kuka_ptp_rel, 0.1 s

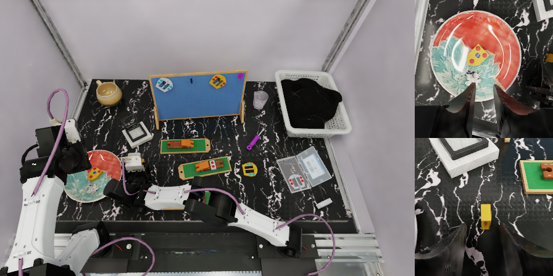R joints 75 150 110 -3 66 38, 289 217 23, 96 6 -27, 7 -100 2, 41. L joints 14 55 50 -47 -2 -2, 234 368 171, 61 19 -77, 28 -96 -1, 21. Camera -124 -21 889, 54 -2 -84, 0 -100 2

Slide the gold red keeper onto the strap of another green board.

R: GRIP(39.6)
L: GRIP(21.5)
